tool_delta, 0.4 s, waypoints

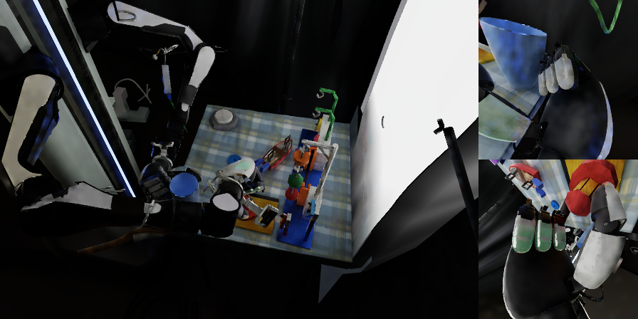R 16 721 405, -18 98 3, -14 0 -99, 34, tips 49 107 69, 59 55 80, 27 85 -4, 45 78 -12, 57 81 -32. L -148 754 465, 82 14 -56, -57 1 -82, 89, tips 31 -132 75, 37 -17 85, 18 -76 6, 34 -76 -8, 48 -75 -21. Camera 815, 0 79 61, 100 0 0

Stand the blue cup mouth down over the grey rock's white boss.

R500500500500500500485t500500500i500500500r500500500 L501501500499500500466t503510500i502490499
